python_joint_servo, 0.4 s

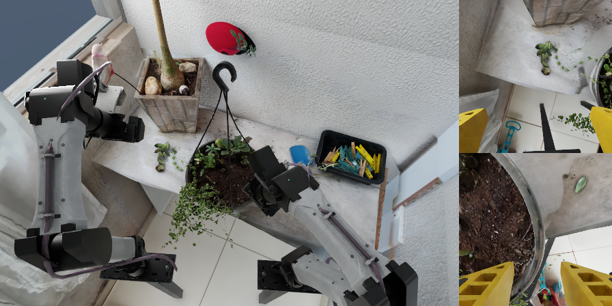R joints 34 59 51 -62 1 75, 183 -109 147, 30 18 -94, -61 -72 -33, 41. L joints 12 77 97 -84 7 13, 274 268 303, 45 -2 -89, -3 -100 0, 94. Camera -134 -42 861, 54 3 -84, 6 -100 1
right.servo_j([0.589, 1.034, 0.888, -1.076, 0.021, 1.314])
right.gripper.move(0.041)
left.servo_j([0.211, 1.342, 1.691, -1.465, 0.119, 0.219])
left.gripper.move(0.094)

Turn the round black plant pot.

right.servo_j([0.592, 1.033, 0.885, -1.067, 0.037, 1.327])
right.gripper.move(0.040)
